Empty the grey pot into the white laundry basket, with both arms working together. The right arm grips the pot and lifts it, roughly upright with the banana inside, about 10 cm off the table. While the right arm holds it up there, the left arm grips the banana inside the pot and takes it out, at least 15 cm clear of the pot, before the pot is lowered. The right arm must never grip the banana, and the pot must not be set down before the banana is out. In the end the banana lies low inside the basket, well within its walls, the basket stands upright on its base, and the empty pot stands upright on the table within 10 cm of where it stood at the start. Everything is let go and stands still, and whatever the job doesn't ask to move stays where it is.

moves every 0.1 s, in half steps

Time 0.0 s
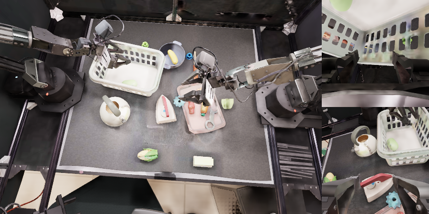C570 R519651318419559505479478405058 L469667363573563526451522585057

R501504516504496502500 L502488502498498498485
R500510532508490506500 L504476504498496494485
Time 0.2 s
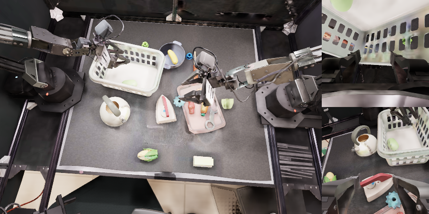C570 R519652318419558504480479404058 L469667362573563526451522584047

R499514560512484507500 L511464511494492494492
R500520576514480509500 L517458519490488495500
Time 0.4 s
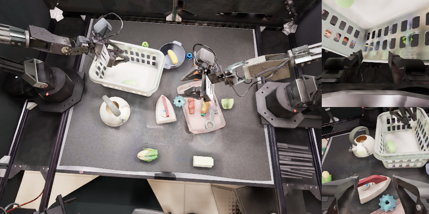C570 R519653324417556502486482403058 L469665363574563526450525583043

R502520576512480507500 L519456521490488495500
R502520574510478505500 L521458521488488499500
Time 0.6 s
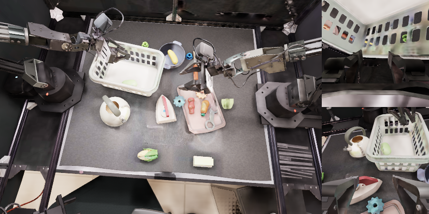C570 R519655331416554499492486401058 L470662364573563526447529580043

R504522574510476503500 L521458523486486501500
R504522580508474502500 L521458525486486503500
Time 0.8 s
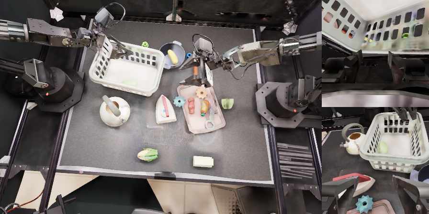C570 R520658337416554494500488401058 L471659365571565525444532576043

R499510558506482504500 L517468519492490500500
R495504558504478504500 L517472519490488503500
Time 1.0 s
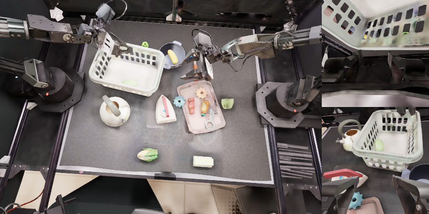C570 R520660342417555489506489401058 L472657366570567525441534573043

R493506562504472504500 L521470523488486505500
R496508576504472504500 L521468525488486507500
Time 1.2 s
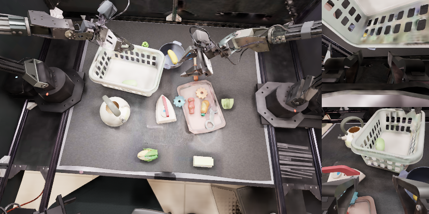C570 R520662347418555482515489402058 L473655368567570525437536569043

R498508582504470502500 L523464527486482507500
R498510580504464502500 L525462529484480509500
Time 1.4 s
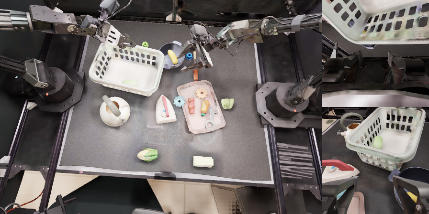C570 R520664353421555474524490404058 L475653369564573525432538563043

R497504560504472502500 L521468523490486506500
R499502562506470504500 L519468525490484508500
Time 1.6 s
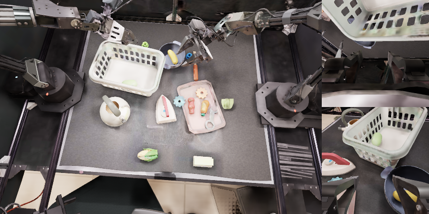C570 R521666359424556467533490406058 L476652371560576524428538558043

R495504566508462504500 L523464529489478511500
R498504572508458502500 L526462531489474513500
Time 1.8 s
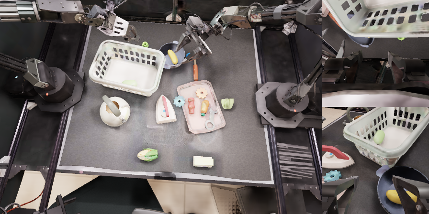C570 R520668364428556459545491411058 L478650373555580525422538550043

R502506576510458499500 L528460531489474513500
R502504570512456499500 L527462529491474514500
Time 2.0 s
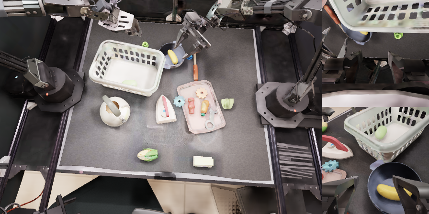C570 R521670369435558450556492418058 L479648376549583526416536542043

R499504568514456499500 L527464527493474514500
R499500566518458499500 L525464525495474514500
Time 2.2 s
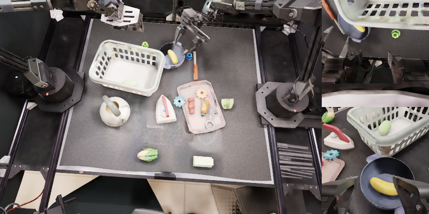C570 R521672375444561444567493426058 L481646378542587527411533533043

R499500564520458499500 L525468523495474514500
R499498562520462497500 L523470523497474512500
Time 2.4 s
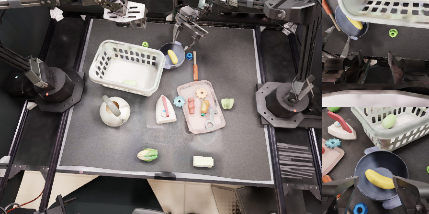C570 R521673379452565440576495435058 L482645380535589528407529524043

R501496556518466497500 L521474521499476510500
R500492544516474499500 L517478517500482508500
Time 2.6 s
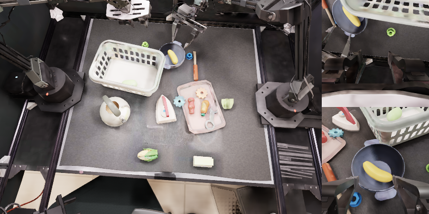C570 R522675383460568439582496443058 L484644381529591529405525517043

R500488538514480499500 L515482513502486506500
R498486534514484499500 L515486511502488504500
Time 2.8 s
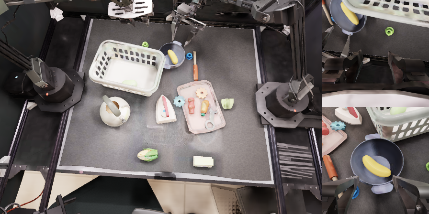C570 R522676386465571439585496447058 L484644382526592529403523512043

R496484530512486501500 L512486509502490504500
R495484524512488501500 L512486507502492504500
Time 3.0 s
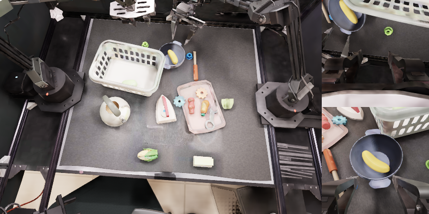C570 R523677388469573439587496451058 L485644383523593530403521509043

R495480514508492504500 L510484505
R493480516508492504500 L508486506
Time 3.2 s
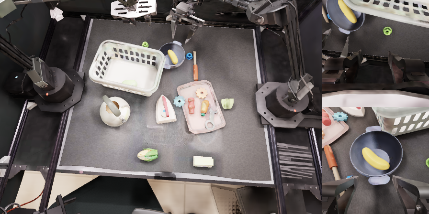C570 R523677389470574440588496452058 L485645383521593530402519508043

R493480516510490503500 L506488506502496500500
R493482518510488503500 L508492506
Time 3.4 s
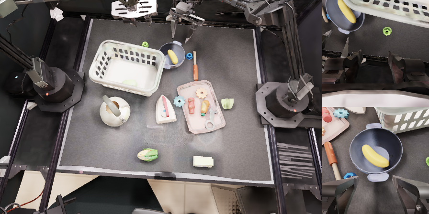C570 R523677391473575440589496455058 L485645383520593530402518507043

R493480514508492504500 L508490506502496500500
R490478506506494504500 L506486504
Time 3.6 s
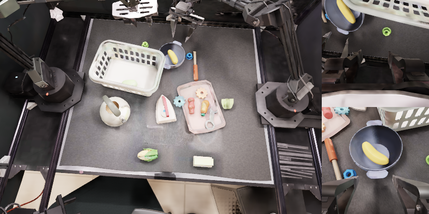C570 R523678392475576441590496456058 L485646383519594529402518506043

R490476503504498506500 L506482504
R490476501504498506500 L506482504
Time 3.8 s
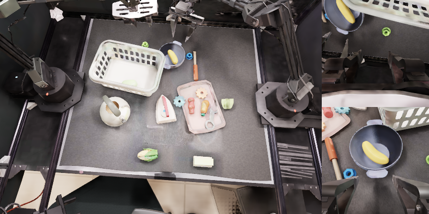C570 R523678392475577441590496457058 L485646383518594529402517506043

R490476501504498506500 L506484504
R490476501504498506500 L506482504
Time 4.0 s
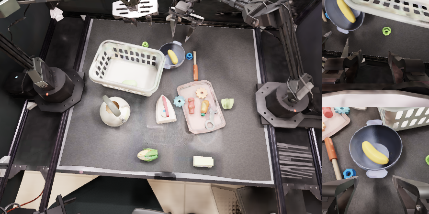C570 R523678392475577441590496457058 L486645384519594530402518506043

R492478498502498506500 L504486502
R494480500 L502492500
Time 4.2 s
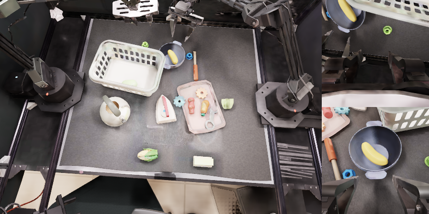C570 R523677392475577441590497457058 L486645384519593530402518506043

R496482502 L502494500
R498486502 L500494500
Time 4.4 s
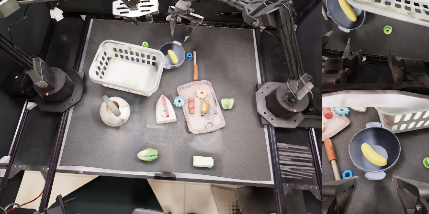C570 R522676392474577441591498458058 L486644384519593531402518506043

R498490502 L500494500
R500496502 L500496500
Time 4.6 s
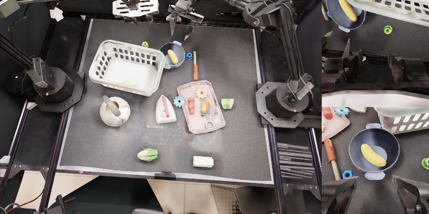C570 R522675392474577441591499458058 L486644384519593531402518506043

hold
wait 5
R498510496
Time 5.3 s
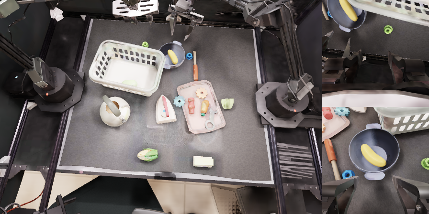C570 R522675392474577442591499458058 L486644384520593531402519506043

R498524492496502502500
R497530488494500502500
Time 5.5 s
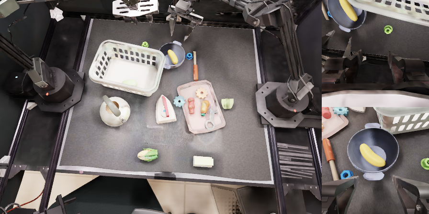C570 R522676392472576441591500458058 L486644384520593531402519506043

R499532486492500500500
R499530488492500500500
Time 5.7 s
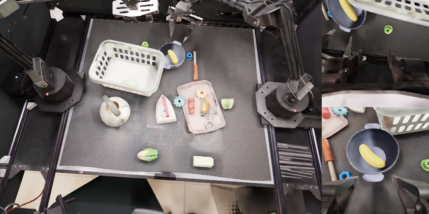C570 R521677392471575441591501458058 L486644384520593531402519506043

R501534488492502498500
R501536488494502498500
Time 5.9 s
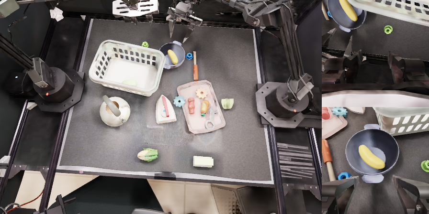C570 R521678391470574440590502457058 L486644384520593531402519506043

R503538488494502496500
R503538488492500496500
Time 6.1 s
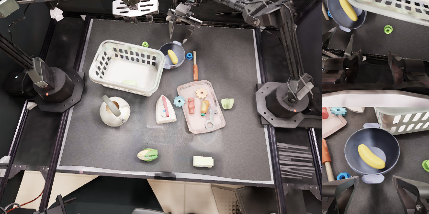C570 R521679391470574440590502457058 L486644384520593531402519506043

R501536488492500496500
R503534490494500496500
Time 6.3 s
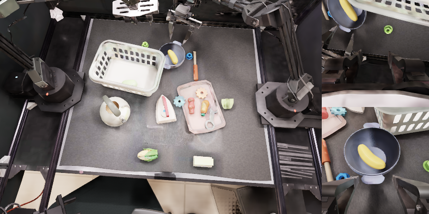C570 R520680390470574439590502457058 L486644384520593531402519506043

R504528492494500496500
R506526492494500496500
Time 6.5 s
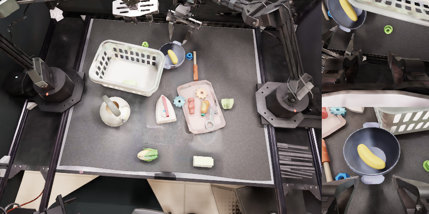C570 R520680390469573439590502457058 L486644384520593531402519506043

R506526494496500496500
R506526494496500496500
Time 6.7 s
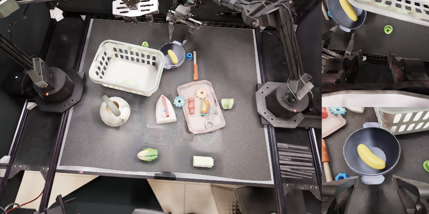C570 R520681390469573439590502457058 L486644384520593531402519506043

R506524494496500496500
R504518496496500496460
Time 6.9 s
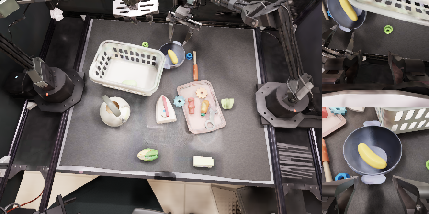C570 R521682390470573438590501457051 L486644384520593531402519506043

R502510496498500498460
R502506498498500498460
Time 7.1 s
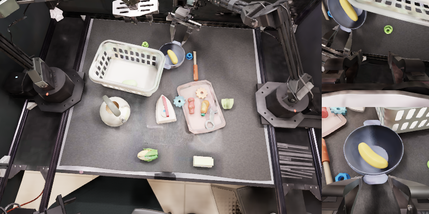C570 R521683390470573438590500457043 L486644384520593531402519506043

R502506500500500498460
R502506498500500498460
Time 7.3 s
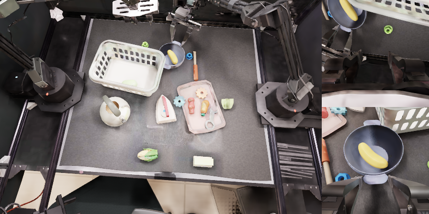C570 R521683389470572438590500457043 L486644384520593531402519506043

R502504500500500498460
hold
R502504500
R502504500
R502504500
R502504500
R500504498
R500504498
R502504500
R502504500
R500504498
R500504498
R502504500
R516490499498502498490
R530476500498506498490
